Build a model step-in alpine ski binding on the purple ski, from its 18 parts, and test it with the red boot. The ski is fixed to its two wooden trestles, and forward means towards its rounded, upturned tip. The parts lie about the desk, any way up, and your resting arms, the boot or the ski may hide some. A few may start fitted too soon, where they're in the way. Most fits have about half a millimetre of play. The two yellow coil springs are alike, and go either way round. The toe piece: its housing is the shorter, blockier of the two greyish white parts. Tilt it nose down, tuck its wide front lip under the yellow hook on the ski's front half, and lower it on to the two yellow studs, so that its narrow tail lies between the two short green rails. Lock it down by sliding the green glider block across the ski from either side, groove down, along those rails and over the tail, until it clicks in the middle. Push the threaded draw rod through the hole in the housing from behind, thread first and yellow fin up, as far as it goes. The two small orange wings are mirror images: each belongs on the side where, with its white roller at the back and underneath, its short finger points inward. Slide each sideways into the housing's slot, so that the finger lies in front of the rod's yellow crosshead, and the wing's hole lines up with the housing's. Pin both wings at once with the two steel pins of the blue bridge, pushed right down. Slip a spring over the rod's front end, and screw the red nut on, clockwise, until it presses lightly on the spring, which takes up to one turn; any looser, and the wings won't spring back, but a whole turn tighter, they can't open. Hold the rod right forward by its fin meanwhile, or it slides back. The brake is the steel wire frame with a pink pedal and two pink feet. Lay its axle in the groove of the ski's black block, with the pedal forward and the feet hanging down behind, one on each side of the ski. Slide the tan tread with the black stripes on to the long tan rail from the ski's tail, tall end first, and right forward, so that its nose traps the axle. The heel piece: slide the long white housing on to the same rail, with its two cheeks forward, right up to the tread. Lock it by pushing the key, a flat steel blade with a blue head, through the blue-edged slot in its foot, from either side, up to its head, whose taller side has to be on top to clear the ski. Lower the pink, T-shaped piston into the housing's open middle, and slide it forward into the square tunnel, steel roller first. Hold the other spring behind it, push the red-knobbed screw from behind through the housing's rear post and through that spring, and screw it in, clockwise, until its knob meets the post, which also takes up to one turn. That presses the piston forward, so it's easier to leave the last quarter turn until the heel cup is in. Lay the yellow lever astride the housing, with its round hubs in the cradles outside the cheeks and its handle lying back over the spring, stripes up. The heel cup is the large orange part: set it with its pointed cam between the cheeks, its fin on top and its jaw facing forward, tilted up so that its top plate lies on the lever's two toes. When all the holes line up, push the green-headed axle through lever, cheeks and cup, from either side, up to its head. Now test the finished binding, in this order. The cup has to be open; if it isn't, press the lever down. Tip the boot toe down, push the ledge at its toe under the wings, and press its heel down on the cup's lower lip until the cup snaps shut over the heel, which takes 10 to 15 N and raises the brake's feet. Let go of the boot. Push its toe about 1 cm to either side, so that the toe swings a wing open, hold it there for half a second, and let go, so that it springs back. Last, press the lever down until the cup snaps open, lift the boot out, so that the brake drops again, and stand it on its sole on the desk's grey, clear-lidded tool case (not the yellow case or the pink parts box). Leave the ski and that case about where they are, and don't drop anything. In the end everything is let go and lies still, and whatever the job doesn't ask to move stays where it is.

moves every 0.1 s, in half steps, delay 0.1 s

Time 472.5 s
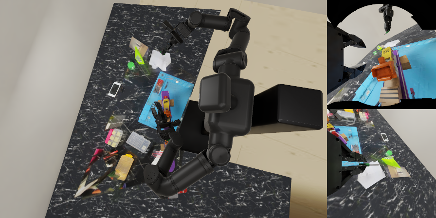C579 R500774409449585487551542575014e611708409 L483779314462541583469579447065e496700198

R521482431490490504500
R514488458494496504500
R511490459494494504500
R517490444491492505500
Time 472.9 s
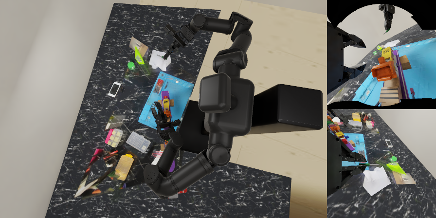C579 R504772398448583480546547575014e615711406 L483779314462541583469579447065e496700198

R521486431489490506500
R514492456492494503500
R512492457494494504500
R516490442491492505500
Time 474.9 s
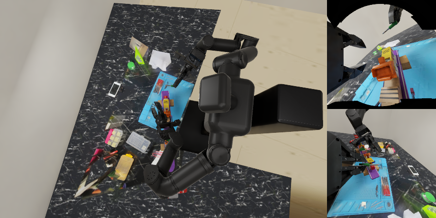C579 R520770342449563442516573566014e630725385 L483779314462541583469579447065e496700198

R522510429490490504500
R513504453492494503500
R511508455492494503500
R515518443491492505500
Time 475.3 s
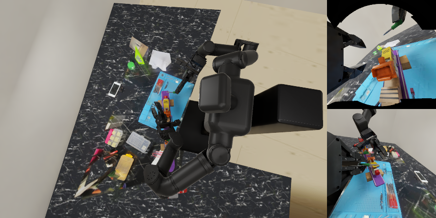C579 R524772332451559436511577562014e631728379 L483779314462541583469579447065e496700198

R519520430489490506500
R510510456492494503500
R508516460492496503500e505508478
R510530450491494505500
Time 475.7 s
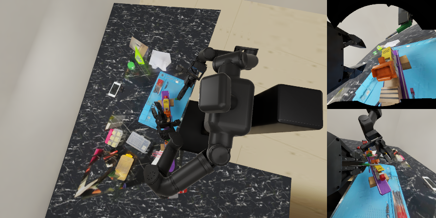C579 R526776321452553430505581558014e633731372 L483779314462541583469579447065e496700198

R518534436490492502500
R513520460493494501500
R511522463493494501500
R509534463495496502500
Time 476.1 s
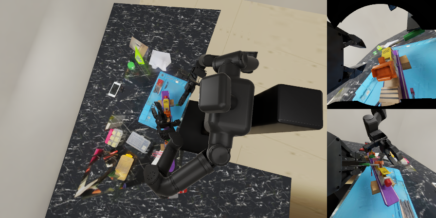C579 R529782312455549425500584554014e634733367 L483779314462541583469579447065e496700198

R508530460493496501500
R510524467495496502500
R506520475497496503500
R504512484
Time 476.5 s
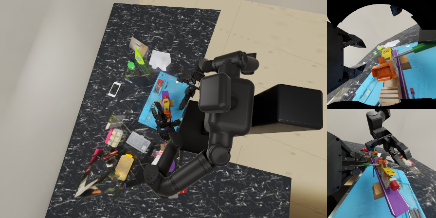C579 R531787305456545422497586551014e634734365 L483779314462541583469579447065e496700198

R498514495
R494516499
R492516499
R492514499
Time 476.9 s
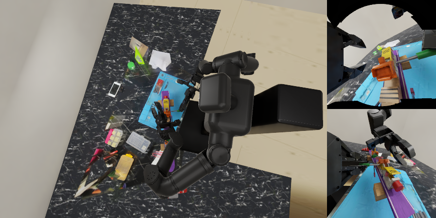C579 R531790304457545422497586551014e633734365 L483779314462541583469579447065e496700198

R494512499e491504511
R494512499e493502512
R494514498
R494508499
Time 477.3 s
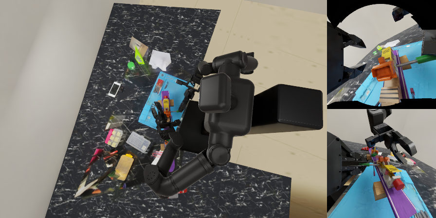C579 R530793304457545422497586551014e632735366 L483779314462541583469579447065e496700198

R495502502
R497500503
hold
hold
R497502503
R497502503
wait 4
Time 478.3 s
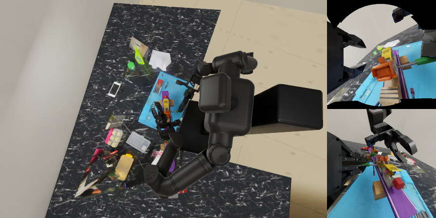C579 R530793304457545422497586551014e632735367 L483779314462541583469579447065e496700198

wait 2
R497500501497500501500
hold
R497502501
R496500500
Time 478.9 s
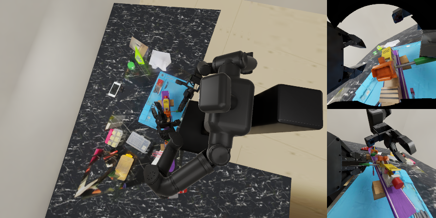C579 R529793304456544421497587550014e631735367 L483779314462541583469579447065e496700198

R494500499
R491500496
R489498495
R489498495
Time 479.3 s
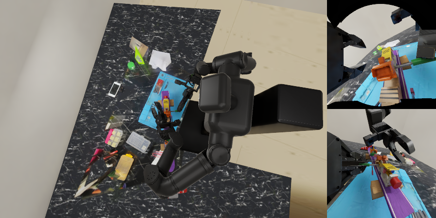C579 R527793304456544422497586550014e630736367 L483779314462541583469579447065e496700198

R493498497
hold
hold
hold
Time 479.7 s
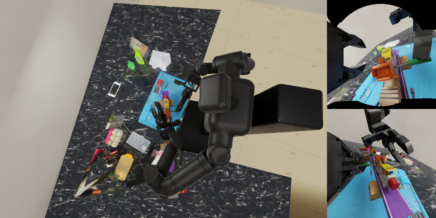C579 R526793304456544421497586550014e628738367 L483779314462541583469579447065e496700198

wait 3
R496500498
R492500499
R490500498
R490500498501502498500
R487500499
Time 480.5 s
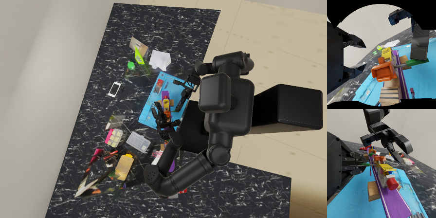C579 R525793304456544422498586550014e627739366 L483779314462541583469579447065e496700198

R487500499
R493500501
hold
hold
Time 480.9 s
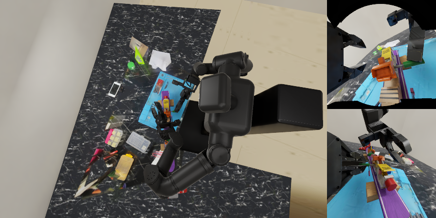C579 R523793303456544422498586550014e626740365 L483779314462541583469579447065e496700198

hold
R493500501
R487500499
R483500499
R485500500500498500500
R489500500
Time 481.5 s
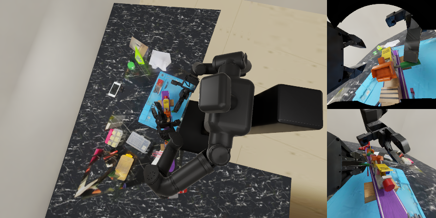C579 R521793303457544422498587550014e624742365 L483779314462541583469579447065e496700198

R489500500
R487500499
R489500500e488502512
R494500499e492500514
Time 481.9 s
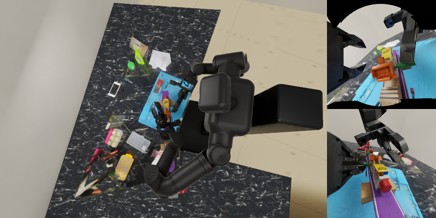C579 R519793303457544421498587550014e621743366 L483779314462541583469579447065e496700198

hold
hold
hold
R496500500501500498500
R489500500
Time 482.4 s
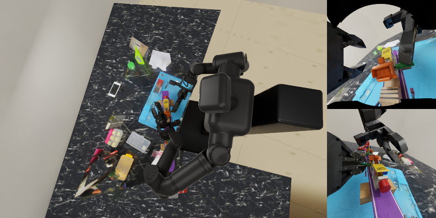C579 R518793303457545421498586550014e620743367 L483779314462541583469579447065e496700198

R491500501
R491500501
R491500501
R494500499
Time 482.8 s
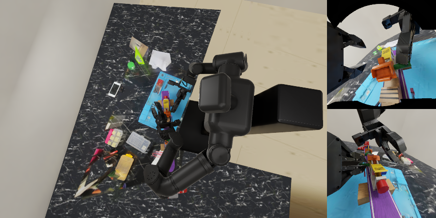C579 R517793303458545421498586550014e619744367 L483779314462541583469579447065e496700198

hold
hold
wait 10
R498500499500500500514
R498500499500500500510
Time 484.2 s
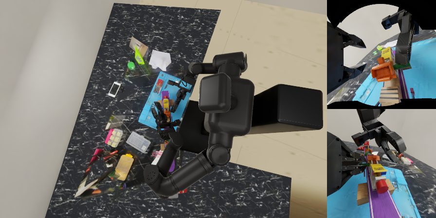C579 R517793303458545421498586550016e618744367 L483779314462541583469579447065e496700198

R500500500500500500506
hold
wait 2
R514486523501498503500
R529474545
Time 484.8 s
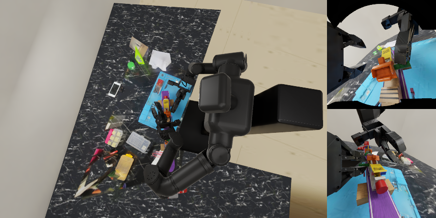C579 R517792304458544421497587550023e620743368 L483779314462541583469579447065e496700198

R529478549503498503500
R540482543512492514500
R552482542520488526500
R556482537521486528500
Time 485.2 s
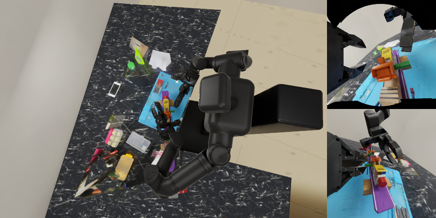C579 R524787314456545422485582556023e627734375 L483779314462541583469579447065e496700198

R554486532519484528500
R544488530519484528500
R537492526519484528500
R528494521519486528500
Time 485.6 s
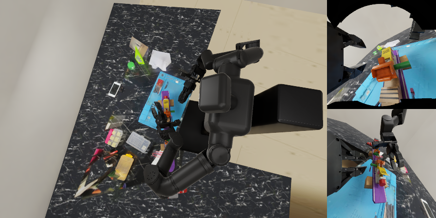C579 R531784321454546424461567563023e637720380 L483779314462541583469579447065e496700198

R524494519517486527500
R521494518517484527500
R516498520519484528500
R514500519519486528500
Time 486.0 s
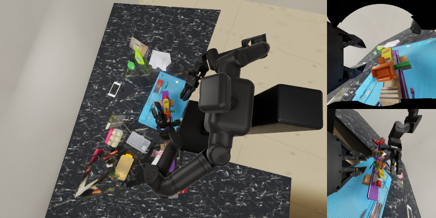C579 R534782325452546425442547566023e642712382 L483779314462541583469579447065e496700198

R511500520519486528500e515482491
R509502519519486528500
R503500519519486528500
R504502517519486528500
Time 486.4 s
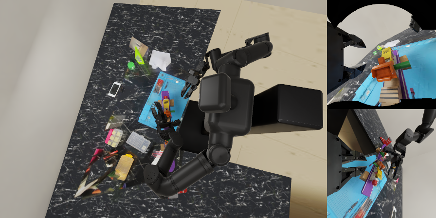C579 R535782328450546426427524564023e644709381 L483779314462541583469579447065e496700198

R501502518518486529500
R500504515519486528500
R496504514519486528500
R492500514518486529500
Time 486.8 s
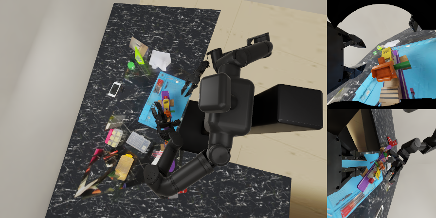C579 R535782331448545427418498557023e643710381 L483779314462541583469579447065e496700198

R489502515518486529500
R487504514518486529500
R486504513518486529500
R484504513518484529500
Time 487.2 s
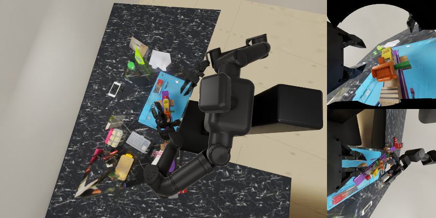C579 R533782334446543428416473547023e641713382 L483779314462541583469579447065e496700198

R482504512520484530500
R477506512520486530500
R476506510518486529500
R473506508518486529500
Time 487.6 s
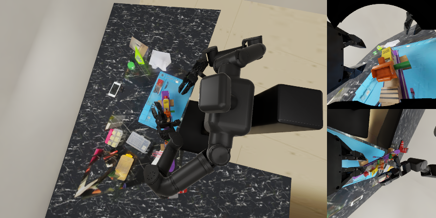C579 R530784336445541428420449532023e636719383 L483779314462541583469579447065e496700198

R470506509519486532500
R465508507519486532500
R459510504518486529500
R452510501516486529500
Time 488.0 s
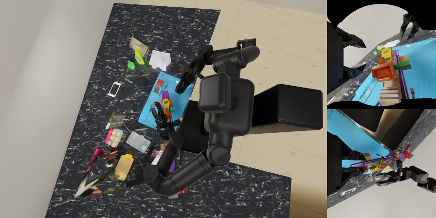C579 R524786337444539427431429515023e630726383 L483779314462541583469579447065e496700198

R451510499515488526500
R458508497511492520500
R467504497509494515500
R473504497508494512500
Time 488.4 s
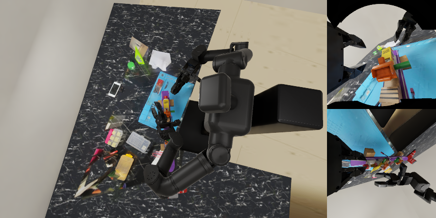C579 R516788336443538427442419504023e622733384 L483779314462541583469579447065e496700198

R477504497504494510500
R482504497503496508500
R486504498504498506500
R488502497504496506500
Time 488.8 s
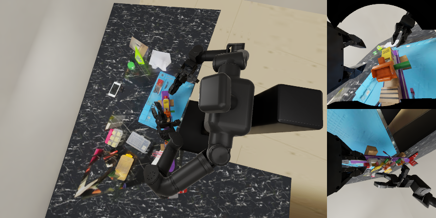C579 R512789336443536426446416500023e618736384 L483779314462541583469579447065e496700198

R488502497504496506500
R486502498504498506500
R490502498
R496502498
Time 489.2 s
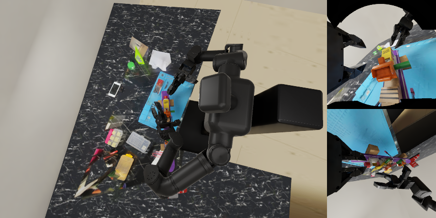C579 R510790335443536426449414497023e616737383 L483779314462541583469579447065e496700198

hold
hold
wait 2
R491504490501498503500
R486510483
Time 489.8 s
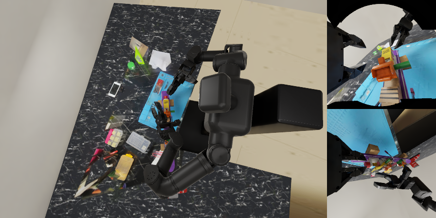C579 R509790335443536426450414496023e615738383 L483779314462541583469579447065e496700198

R488506486
R489506489497500501500
R487506490
R489506489
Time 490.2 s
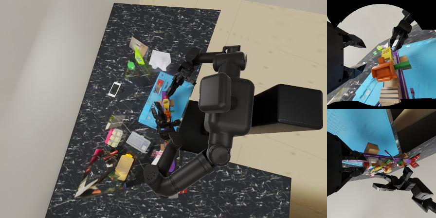C579 R507792332443535426451413497023e613740382 L483779314462541583469579447065e496700198

R493506486
R494508482
R495508481
R498510480
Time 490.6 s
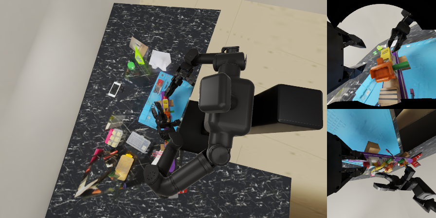C579 R504792331442534426451413498025e612741381 L483779314462541583469579447065e496700198

R502510481
R504510484
R508508486
R508508486
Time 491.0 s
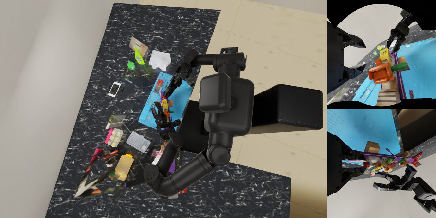C579 R503792331442534426452412498025e611741381 L483779314462541583469579447065e496700198

R508510486
R510510487
R510508487
R510508487
R510508487
R510508487
R510510487
R510510487
R510508487
R510508487
R510510487501496498494
R510508487501496498494
R510508487501496498494
R510510487501496498504
R510508487
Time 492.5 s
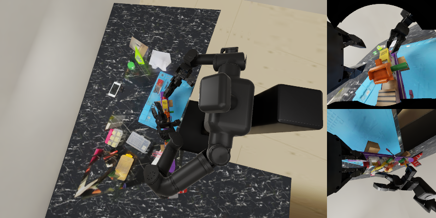C579 R503792331442534426452412498025e611741381 L483779314462541583469579447065e496700198

R510508487
R510508487
R510508487
R510510487
R510510487
R510508487
R510508487
R510508487
R510508487
R510510487
R510508487
R510508487
R512510488
R512510488502496490490
R510510487501496483490
R510510487502496481490
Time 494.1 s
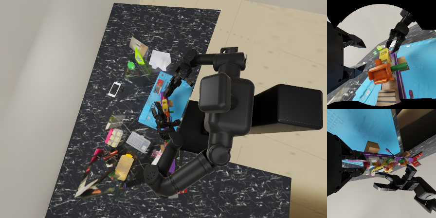C579 R503792331444536426448415498025e611741382 L483779314462541583469579447065e496700198

R512510488502496479490
R512510488503498477490
R512510488503498477490
R512512488502496475490
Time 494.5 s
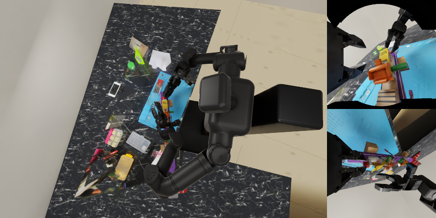C579 R503792330449545426436423497025e610740384 L483779314462541583469579447065e496700198

R512512488502496475490
R512512488505496474490
R512512488503498473490
R514514488503496473490
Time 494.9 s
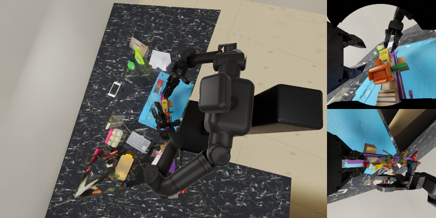C579 R503791330458553427424435496024e608739386 L483779314462541583469579447065e496700198

R514514488504496471490
R514514488504496471490
R514514488504498471490
R514516488504498471490
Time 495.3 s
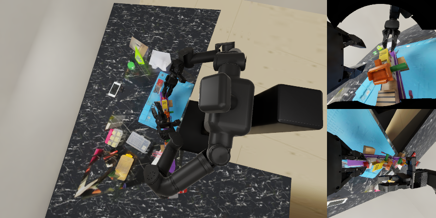C579 R502791330468561427414450495023e605739388 L483779314462541583469579447065e496700198

R514516487502498470490
R514518487502498470490
R516518487502496470490
R516520487502496470490
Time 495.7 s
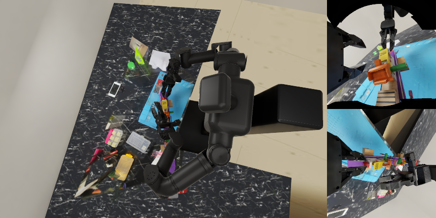C579 R502790330480566428406466495020e600740389 L483779314462541583469579447065e496700198

R516520487502498470490
R517520486503498468490
R517522486503498468490
R517522486503498468490
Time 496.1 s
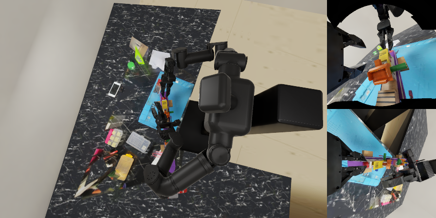C579 R502790331492570429402483494018e594741389 L483779314462541583469579447065e496700198

R520522484503498468490
R520524484501498468490
R520524484501498468490
R520524483501498468486
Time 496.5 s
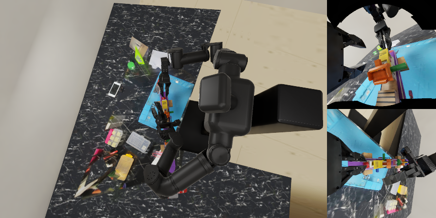C579 R501790331505571430400501494011e586741390 L483779314462541583469579447065e496700198

R521524481501496468490e458492512
R522524479501496468494e456486516
R522524479502496470500
R522524479500498470500
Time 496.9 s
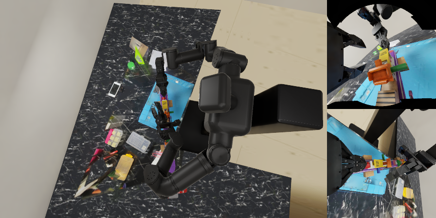C579 R501790331518570431402520494000e576739392 L483779314462541583469579447065e496700198

R520524478501498468500e455490505
R521524476501496468500e451482508
R522524479502496470500
R519524480502498470500
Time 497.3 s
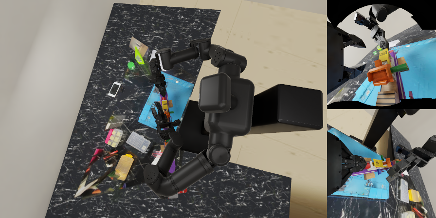C579 R502790331531565431408538495000e567736393 L483779314462541583469579447065e496700198

R520524478502498470500
R520524478501496472500e455484498
R520524478501496472500e454478502
R521524485505496472500
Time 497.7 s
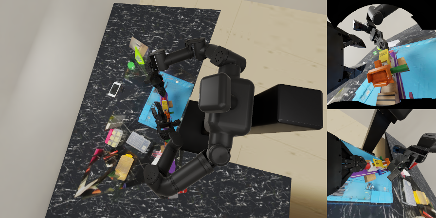C579 R501789331538561431413549495000e560735392 L483779314462541583469579447065e496700198

R500500500500500500500
R500500500500500500500
R513500501500500489500
R509510495501500492500
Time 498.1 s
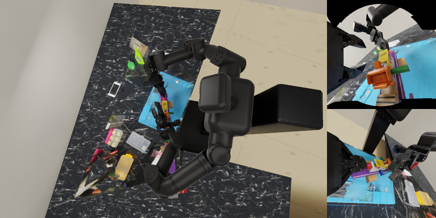C579 R503792331544558432418557495000e559735391 L483779314462541583469579447065e496700198

hold
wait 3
R498496504500500500540
R497492507500500500540
R483490499501496494538
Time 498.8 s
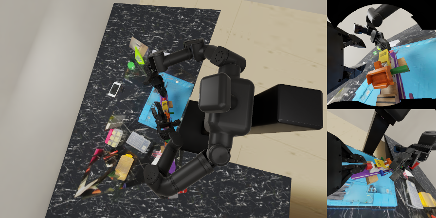C579 R503791331544558432418557495026e557734391 L483779314462541583469579447065e496700198

R472486488500492489520e436472492
R479490487498494510508e475470518
R493496501499498532500
R510498507498500536500
